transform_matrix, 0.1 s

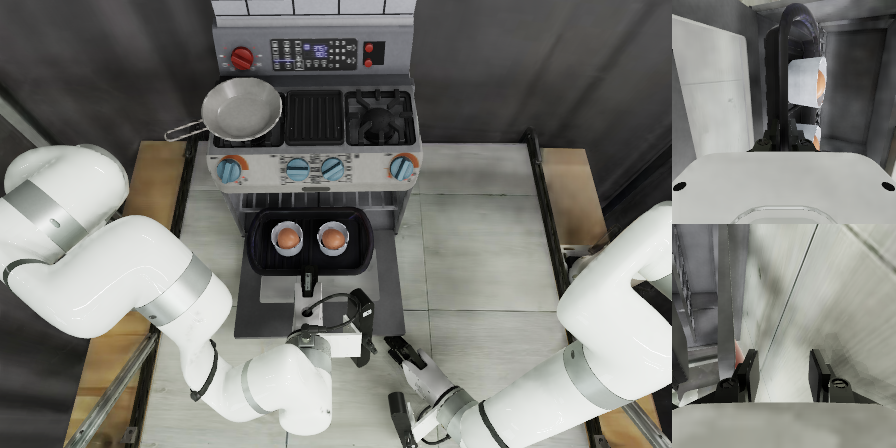R -164 -65 42, 71 54 -44, -35 -27 -90, 43. L -53 114 174, 90 4 -43, 43 1 90, 9. Camera -327 63 984, 43 0 -90, 2 -100 1
right matrix: 0.606 -0.354 0.712 -0.164 -0.795 -0.269 0.544 -0.065 -0.001 -0.896 -0.444 0.042; gripper: 0.043
left matrix: -0.045 0.430 0.902 -0.053 0.999 0.011 0.045 0.114 0.010 0.903 -0.430 0.174; gripper: 0.009

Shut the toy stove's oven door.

right matrix: 0.606 -0.353 0.713 -0.164 -0.795 -0.267 0.544 -0.066 -0.001 -0.897 -0.443 0.042; gripper: 0.044
left matrix: -0.053 0.424 0.904 0.001 0.999 0.011 0.053 0.113 0.013 0.906 -0.424 0.174; gripper: 0.000
